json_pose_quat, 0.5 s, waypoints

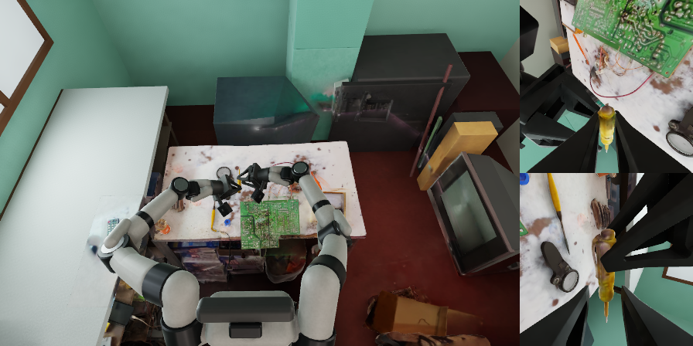R 537 55 204, 13 87 -48, 7 47 88, 32. L 494 69 206, 31 -71 -64, -9 64 -76, 15. Camera -83 -45 1239, 53 2 -85, 0 -100 -3
{"right": {"position": [0.537, 0.055, 0.204], "rotation": [0.038, 0.064, 0.858, 0.508], "gripper": 0.032}, "left": {"position": [0.494, 0.069, 0.206], "rotation": [0.123, -0.104, 0.898, -0.408], "gripper": 0.015}}

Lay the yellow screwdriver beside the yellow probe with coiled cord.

{"right": {"position": [0.535, 0.033, 0.217], "rotation": [0.039, 0.065, 0.858, 0.509], "gripper": 0.034}, "left": {"position": [0.493, 0.068, 0.206], "rotation": [0.121, -0.103, 0.898, -0.410], "gripper": 0.000}}
